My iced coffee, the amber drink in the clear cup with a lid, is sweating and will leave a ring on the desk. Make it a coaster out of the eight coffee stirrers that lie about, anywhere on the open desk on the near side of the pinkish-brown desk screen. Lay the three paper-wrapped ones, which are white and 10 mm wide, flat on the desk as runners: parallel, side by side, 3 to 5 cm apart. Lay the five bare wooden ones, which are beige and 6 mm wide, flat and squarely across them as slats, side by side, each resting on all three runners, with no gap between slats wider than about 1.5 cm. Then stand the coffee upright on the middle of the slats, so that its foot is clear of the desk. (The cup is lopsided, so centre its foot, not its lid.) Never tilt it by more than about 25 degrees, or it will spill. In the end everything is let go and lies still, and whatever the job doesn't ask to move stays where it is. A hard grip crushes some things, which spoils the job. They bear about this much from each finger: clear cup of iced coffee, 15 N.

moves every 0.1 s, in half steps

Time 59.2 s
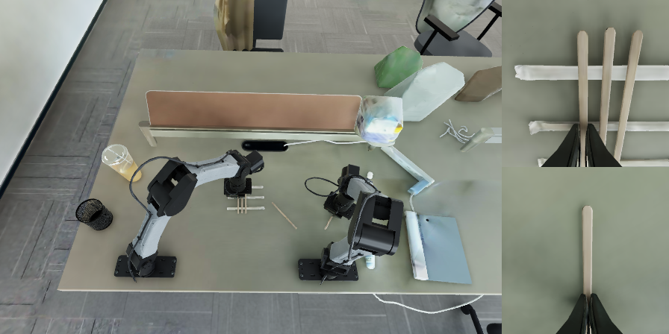C559 R586748345500600501583500444004 L493748363498600498600502502008

R470426500498492502496 L462426506514490486540
R444406514500484500496 L428396512528482474540
R404416521500478500496 L384388517544474466540
R380438519496476502496 L366396539558470460540
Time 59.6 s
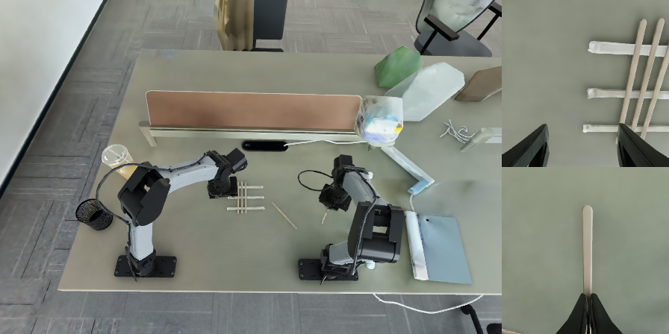C559 R579737348500600502588501452004 L481739359504600504600496509055

R370462515492480502496 L360424549566470466540
R370474519494484500496 L358442553570472474523
R368482527494486500496 L360446559576474483508
R368486529496486500496 L358444561580474491500
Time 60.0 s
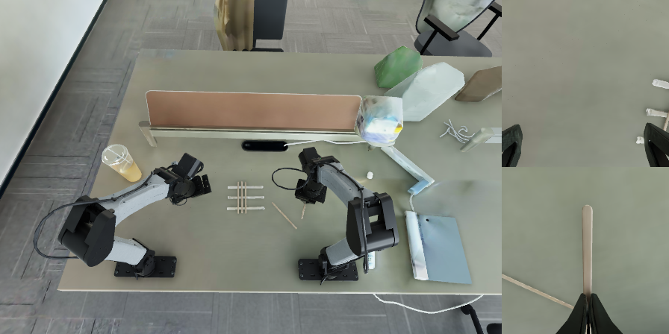C559 R554733352499600500596500471005 L451732361513592536594476526097

R368490533498486500496 L352442561582472501500
R368492533500486500496 L348440561584472509500
R368498533500484498496 L342440559582470519500
R368500533500484498496 L338438557582470527500
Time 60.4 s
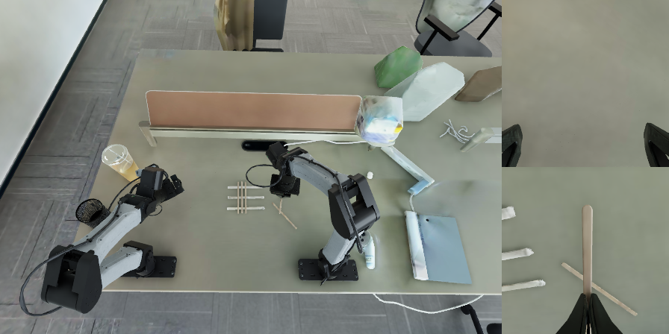C559 R532733358499600500599501485005 L424730364500576565588469536097

R368504533498482498496 L336434555578470537500
R370506531498482498496 L334430553578470543500
R388514525498482498496 L352424553570472546500
R406524517498484498496 L370418551566478548500
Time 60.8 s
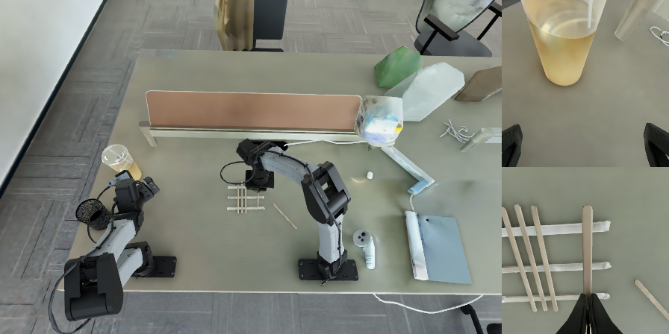C559 R511735364499600500600501497005 L398731367473557578583473548097

R446528506498490496496 L410412551558486542500
R472528500498492496496 L436412544550492536500
R488516498 L464410538544498528500
R490508502 L480420530534500522500
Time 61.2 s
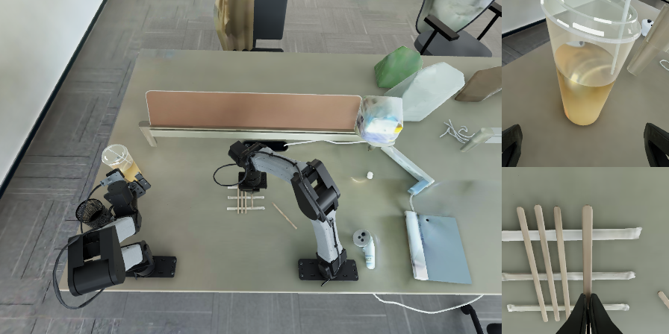C559 R507739364500600499600500500005 L389727371463541583584476549097

R492506500 L488438520526502516500
R492506500 L492454514518502512500
R494506500 L494462510516502510500
R494506498 L496466508512502508500
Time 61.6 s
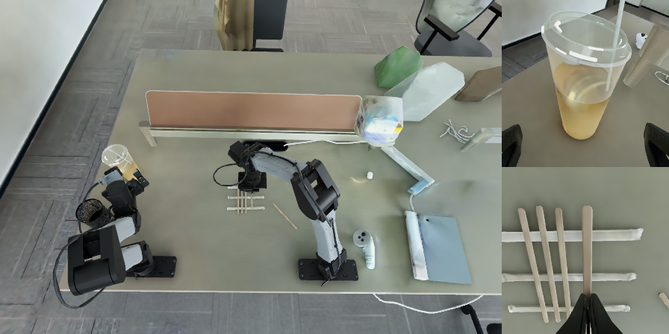C559 R507739364500600499600500501005 L388723372462536585585477548097

R494504498 L496472508510500508500
R494500500 L498478506508500506500
R496498504 L498482504508500504500
R498496506 L500488504
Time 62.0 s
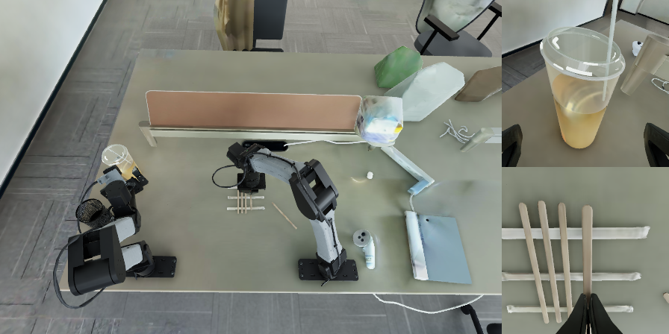C559 R506740364500600498600500502005 L387721373461532587586477546097

R500496506 L500496502
hold
hold
L500504498
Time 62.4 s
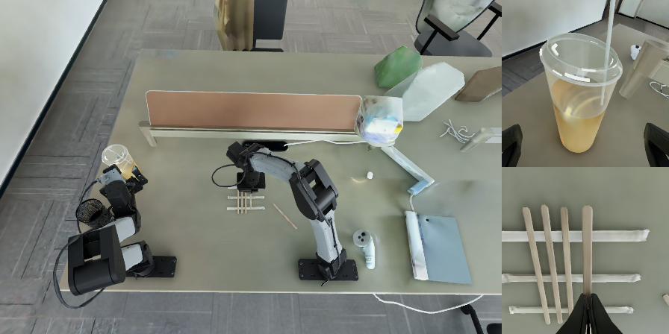C559 R506739365500600499600500502005 L387720373461530587586477546097

L500506498
L500506498
L500506498
L500506498
L500504498
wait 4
R498512496
R494522496
R494532496
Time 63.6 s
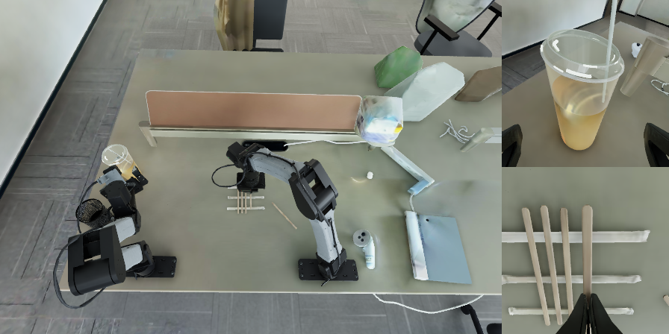C559 R506740365500600499600500502004 L387720373461531587586477546098

R492540494
R494538492
R496532492
R498524494
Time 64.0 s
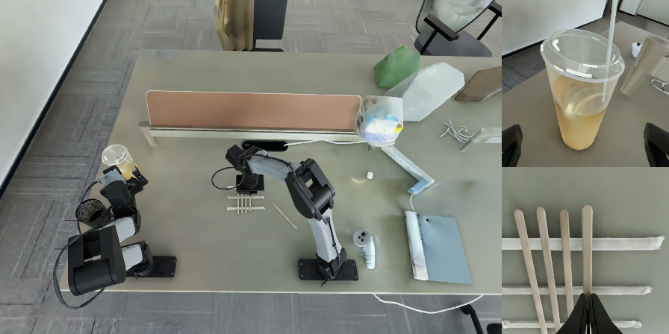C559 R505744365501600499600499502004 L387720373461531587586477546098

R498518494
R500516492
R500514492
R502514492
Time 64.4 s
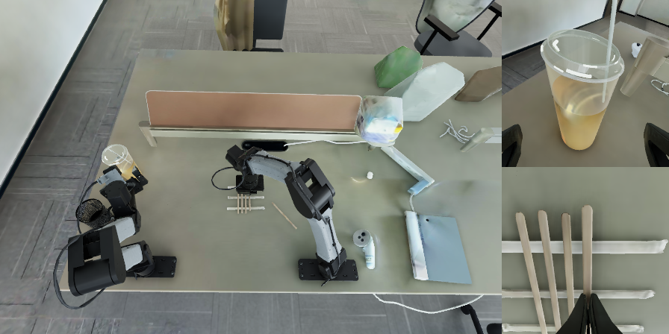C559 R505744365500600500600500502004 L387720373461531587586477546098

R502514492
R502514492498502500514
R500510492498502500505
R498506494
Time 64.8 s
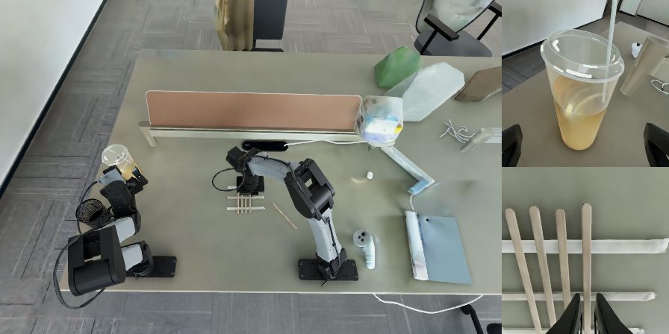C559 R505746364500600499600500502011 L387720373461531587586477546098

R498502498
hold
hold
hold
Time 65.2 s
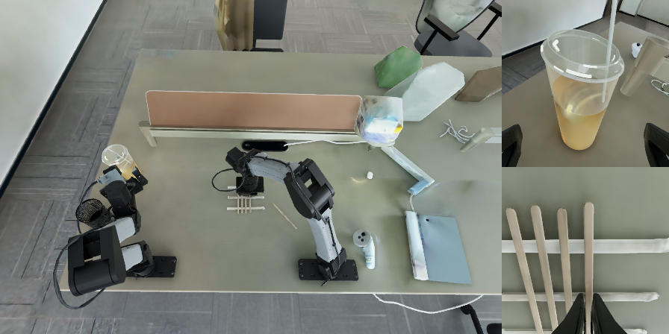C559 R505746364500600499600500502008 L387720373461531587586477546098

R500478498
R500458498498498500500
R538430476500474500520
R570402460500448502520
R618414433502426502511
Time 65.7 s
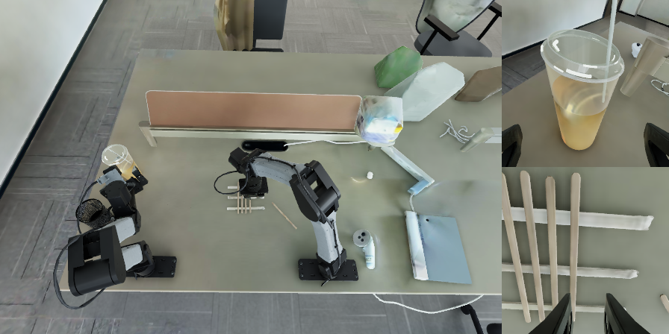C559 R508743360502600497600498510027 L387720373461531587586477546098

R647436421502412504500
R647476423502414502500
R622500439504416504500
R576502467506432506500
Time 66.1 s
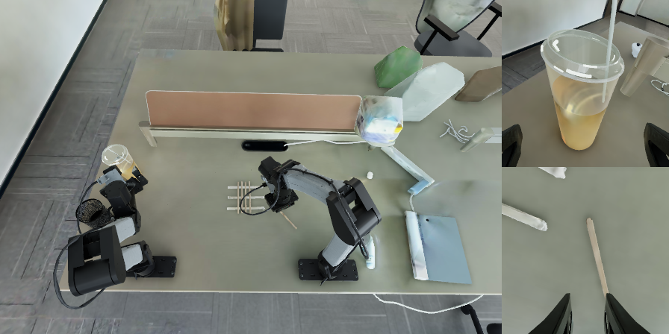C559 R535738345503600495588500547027 L387720373461531587586477546098

R546498486508446508500
R516490506510464508500
R504488510510476506500
R500486510508486506500
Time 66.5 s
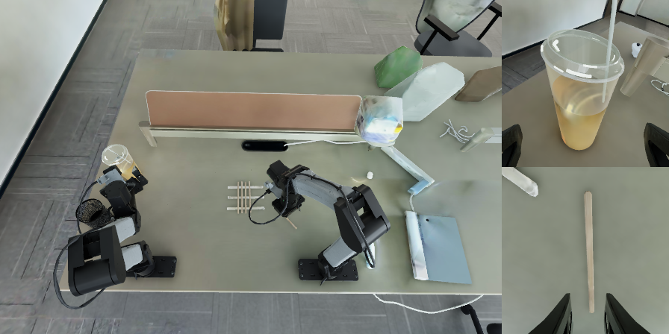C559 R538739343502600496579501561027 L387720373461531587586477546098

R500484510508490504500
R502484508506494504500
R502484508506494504500
R502486506506496504500
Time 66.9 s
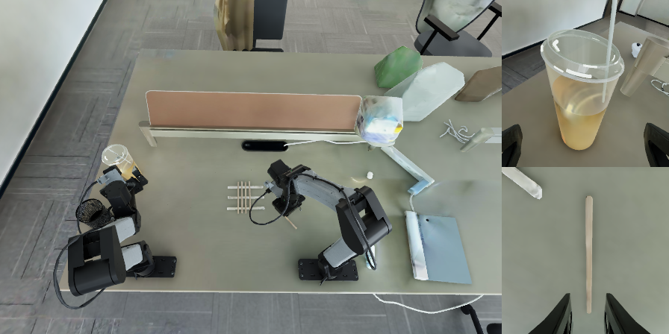C559 R538737344501600498577501563027 L387720373461531587586477546098

R500492504
hold
hold
hold
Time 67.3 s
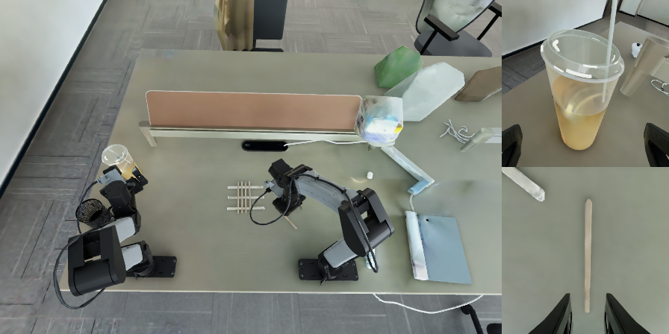C559 R538736344500600499577501564027 L387720373461531587586477546098

R502520498
R502538498
R502552498498502498500
R500558502
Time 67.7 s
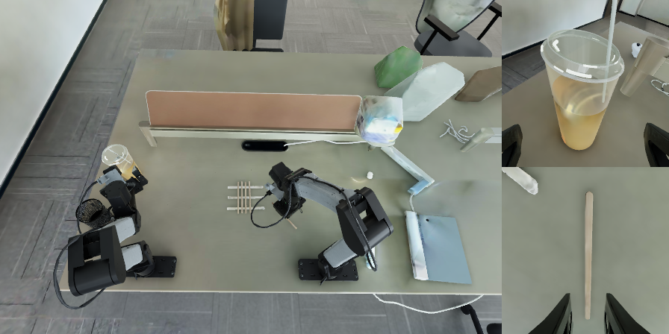C559 R539741343500600499577501564027 L387720373461531587586477546098

R498552506
R496544506
R496532508
R496526508
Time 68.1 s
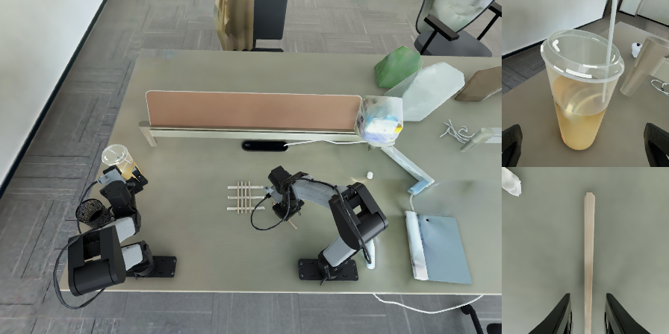C559 R539746343500600499577501564027 L387720373461531587586477546098

R498520504
R500514502
R500512500
R502510498
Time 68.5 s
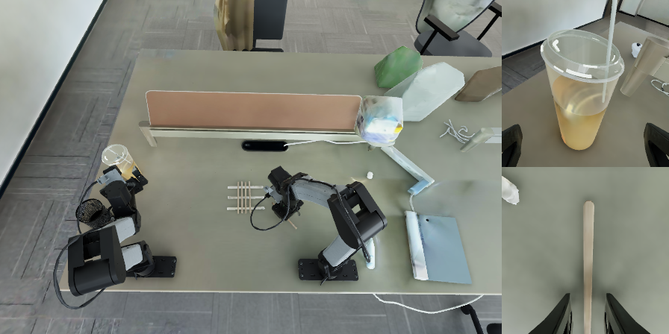C559 R538747344499600500577500564027 L387720373461531587586477546098

R502510498
R502510496
R502508496
R502506498
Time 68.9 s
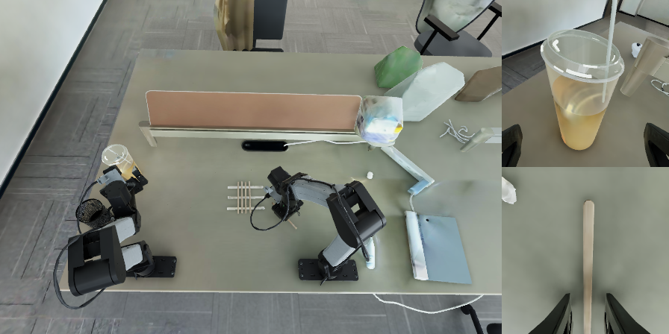C559 R539748344500600500577500564027 L387720373461531587586477546098

R502506498
R502506498498502500472
R502506498498502500472
R502506496498502500489
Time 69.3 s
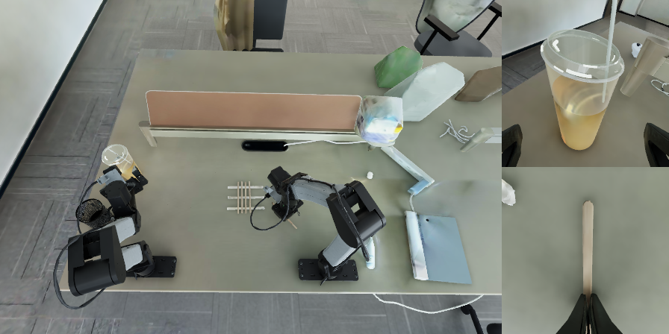C559 R539748344500600500577500564004 L387720373461531587586477546098

R502506496
R502506496
R502506496
R502478496
R500448496498504500496
R468418518498528500496
R432392546500554500496
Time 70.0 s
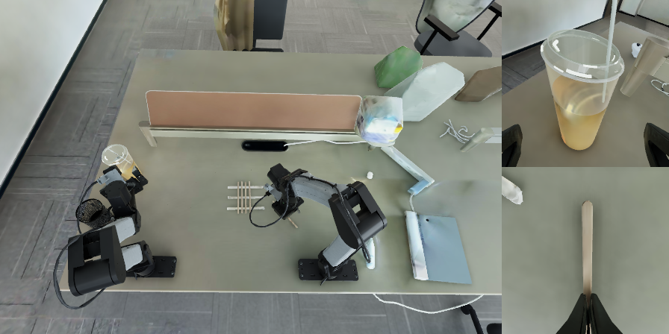C559 R539745344501600498578501562004 L387720373461531587586477546098

R387414575502576502496
R367456577496586498496
R382506559490586496496
R398524549490582496496
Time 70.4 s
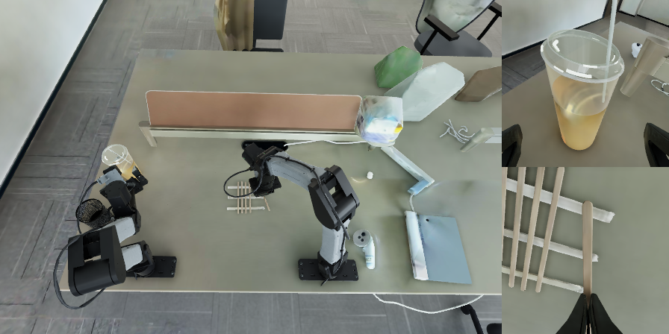C559 R516736361499600501596501528004 L387720373461531587586477546098

R438524528494566498496
R466522514496550498496
R486512500498532500496
R488502500500520500496
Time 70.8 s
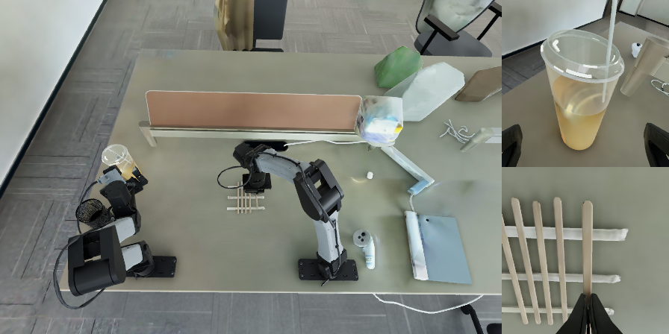C559 R511740364501600498600499506005 L387720373461531587586477546098

R488496500502510502496
R488496500
R488496500
R488496500
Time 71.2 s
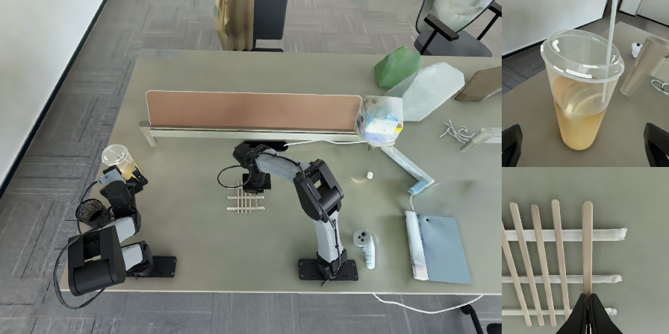C559 R511740364501600499600499502005 L387720373461531587586477546098

R490496500
R492496500
R494496502
R496498504
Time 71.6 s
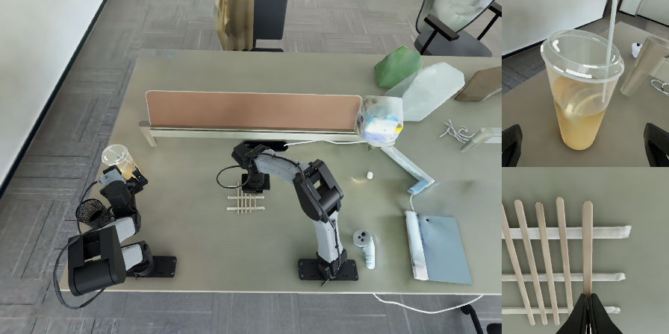C559 R510740364501600499600499501005 L387720373461531587586477546098

R496498502
hold
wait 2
R498512498 L500502500
R496522496
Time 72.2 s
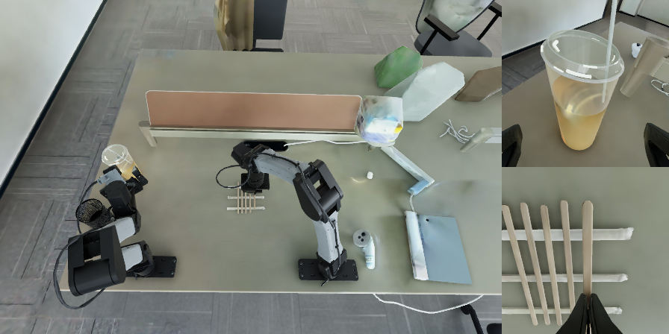C559 R509740364500600500600500502004 L387720373461531587586477546098

R496532494
R498538492 L500506500
R504536490 L500506500
R506532490 L500508500
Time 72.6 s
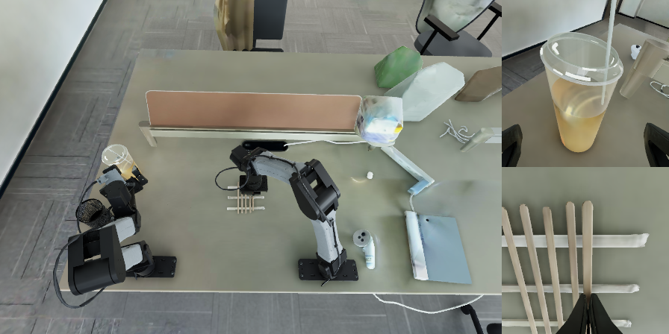C559 R508744364500600500600500502004 L387720373461530587586477546098

R506524492 L500506498
R506518492 L500506498
R506514492 L500504498
R508514490 L500504498
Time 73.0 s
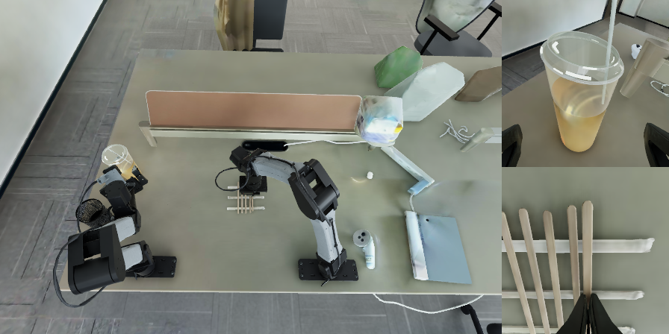C559 R508745364499600501600501502004 L387720373461530587586477546098

R510514488496500496496 L500504498
R508512490 L500504498
R506506494496500498514 L500504498
R502502496498500500505 L502504498
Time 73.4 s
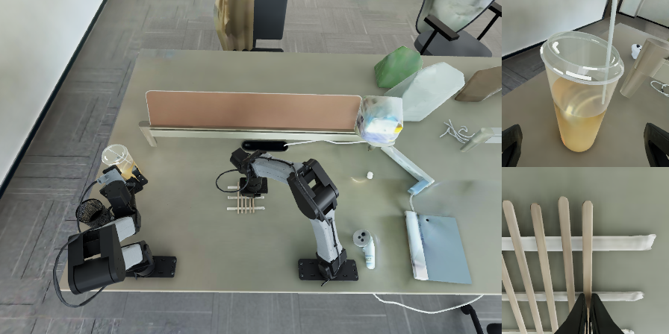C559 R508747363500600499600500502010 L387720373461530587586477546098

L502504498
L502504498
L502504498
L502504498
L502504498
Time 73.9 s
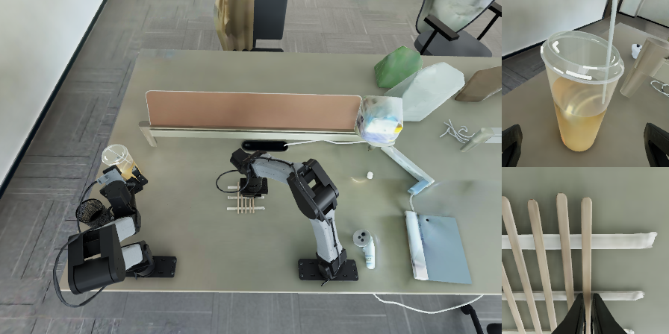C559 R509747363500600499600500502008 L387720373461530587586477546098

R502478502
R502458502
R526420506516474512520 L496504506
R546384512534450528520 L494506512
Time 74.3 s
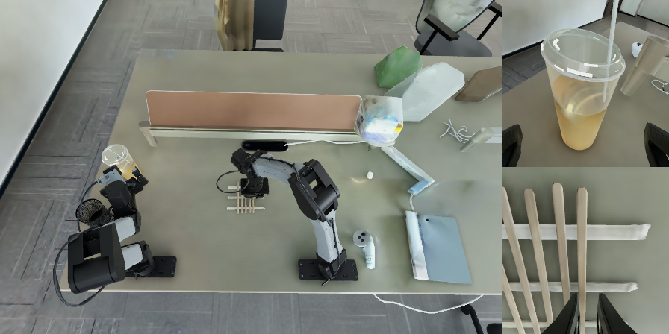C559 R509746362501600497600499503016 L387721373461531587586477546098

R582368517550426540511 L486512530504504500500
R604370533560414548500 L476508544512506502500
R612392543568404548500 L472498560518508504500
R610408539572398546500 L473476576528512508500
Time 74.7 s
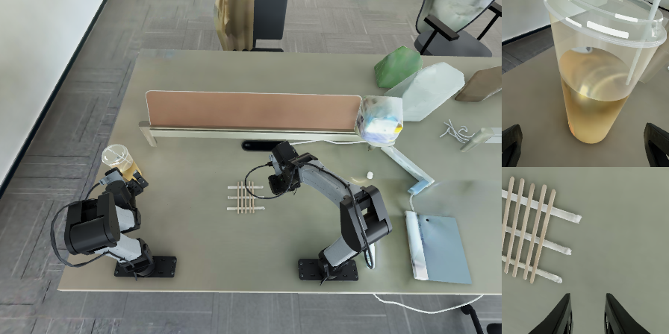C559 R532727362476595518591516538027 L384731376463538585585477548098

R602408535578394547500 L473458584534512512500
R596402531582390547500 L473460584534512512500
R580404523582396545500 L480464570528512510500
R568410510578402543500 L482466560524510510500
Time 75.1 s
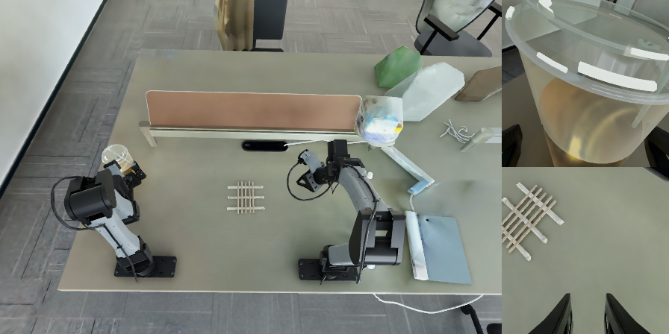C559 R551719367451582529570517569027 L380732386465530589587474543098

R542418504566420536500 L488468544520508508491
R520430502554436530500 L492476534514508508491
R496448494540454520500 L496482520510506506495
R484460492526470514500 L496484514508504506500
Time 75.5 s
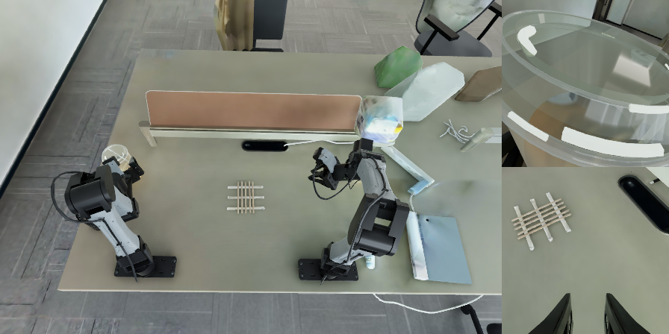C559 R559711368431567529543506590027 L379730390467523592588473538090

R484468496518482510500 L498486512506502506500
R492472502512490508500 L498490510504502504500
R494474504510494508500 L498490510
R496476506510496508500 L496492510
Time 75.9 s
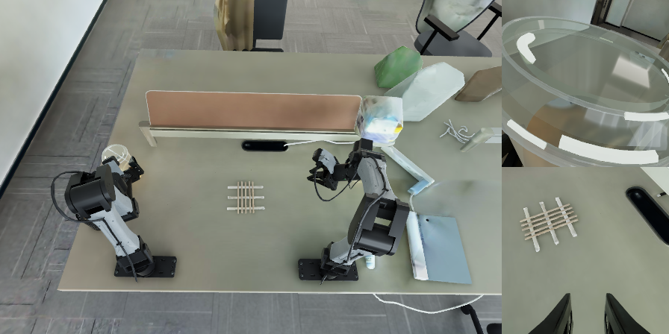C559 R558710367429565527538503592027 L379729391467522592588473538090

R498482504506498506500 L498492508
R500488502 L498496506
R500492502
hold
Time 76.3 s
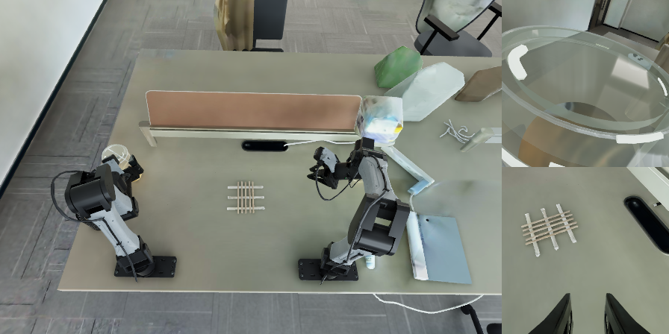C559 R557707368427562528537501593027 L379728392468521592589474537090

hold
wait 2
L500500500500500500495
L500500500500500500495
L500500500500500500495
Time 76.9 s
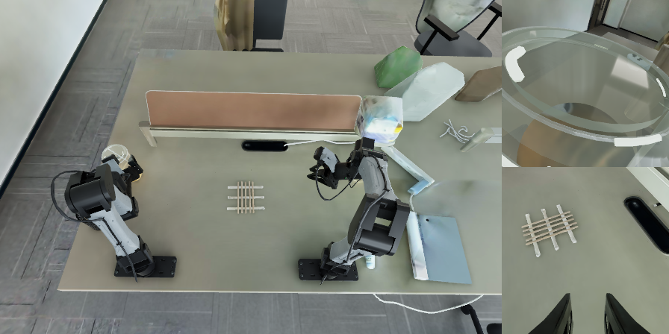C559 R557707368427562528537501593027 L379728392468520593589474536085

L500502498500500500495
L498502498500498500495
L498502498500498500495
L498502498498498500495
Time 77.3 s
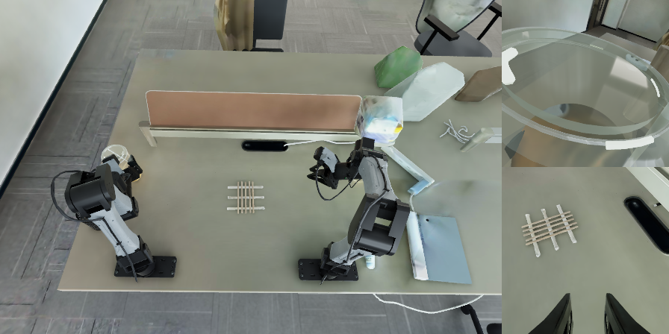C559 R557707368427562528537501593027 L379728392469520593590474536079

L498504498498498500495
L498504498498498500495
L500504498
hold
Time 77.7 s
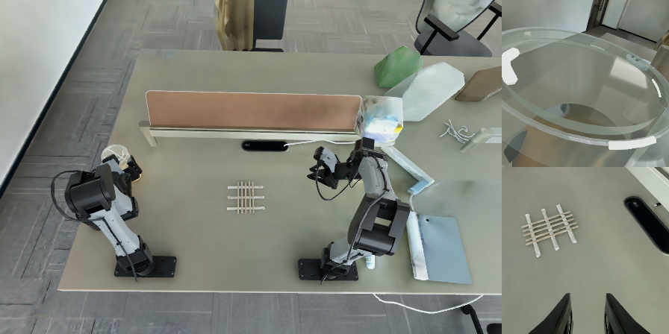C559 R557707368427562528537502593027 L379728392469520593590474536076

hold
L498502498
L498490498
L498476498
L500458498
L500440500
L502422504506502502500
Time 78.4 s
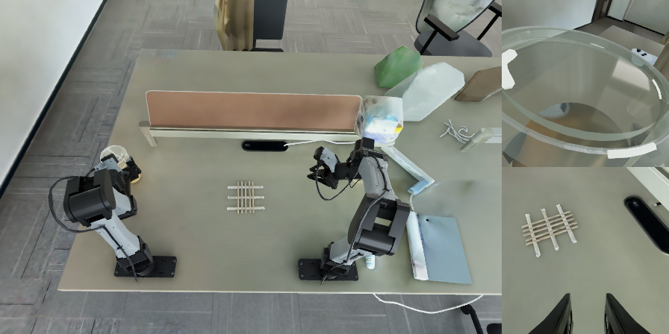C559 R557707368427562528537502593027 L379727391467527591588474539076

L500408508512504504500
L500410512514504504500
L500414516516504504500
L500428516516504504500
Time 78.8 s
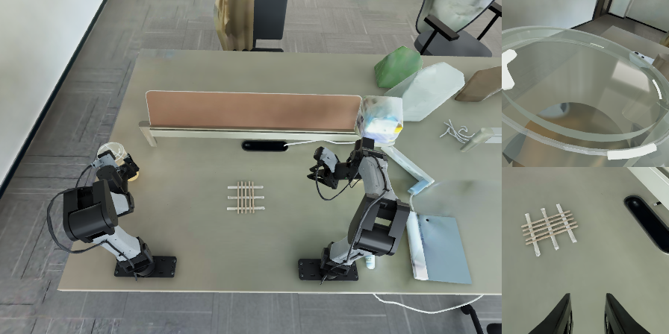C559 R557708368427562528537502593027 L379722390467528590588475540076

L500436516518504504500
L500438516520504506500
L500432518522504506500
L498428520524504508500
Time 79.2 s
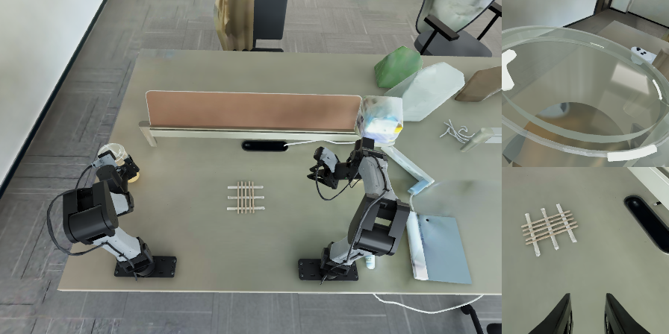C559 R557708368427562528537502593027 L379723389468531589588475540076

L498428520524504508500
L498430518524504508500
L500444514520502506500
L502462508514502504500
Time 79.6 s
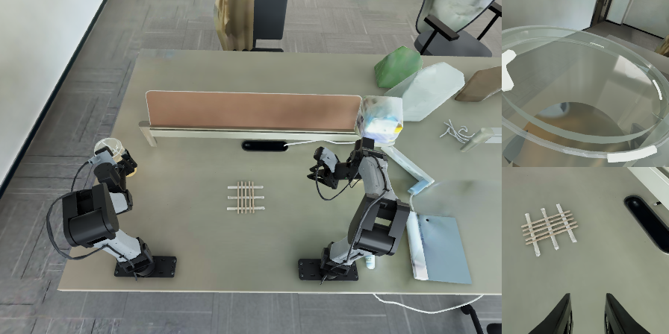C559 R557708368427562528537502593027 L378715391467523592589475538076

L502482506508502502500
L502494502
hold
hold
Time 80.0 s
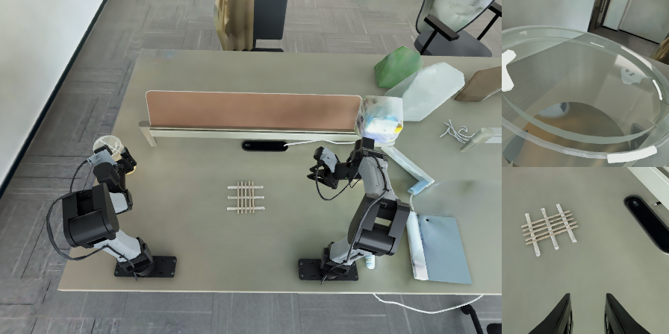C559 R557708368427562528537502593027 L378713392468520593589474537076

L500504500
L500506500
L500506500
L500504500
L500506500
L500506500
L500504500
L500504500
L500504500
L500504500
L498504498
L498504498
L508498498498502498500
L518490496498506498500
L554488488498514500500
L588482483500524500500
